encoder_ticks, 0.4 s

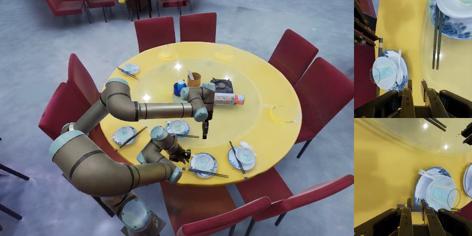R joints 85 -94 146 -161 -109 133, 391 -235 81, 29 -35 -89, 57 -69 45, 19. L joints 50 -40 53 -93 -119 22, 588 -237 103, -42 -26 -87, 74 45 -50, 20. Camera -96 -548 1127, 52 40 -76, 59 -80 -1
3017,974,3704,220,807,3560,19,2615,1594,2648,991,696,2296,20

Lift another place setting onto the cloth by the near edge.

3013,983,3705,209,809,3556,20,2614,1597,2649,987,695,2294,20
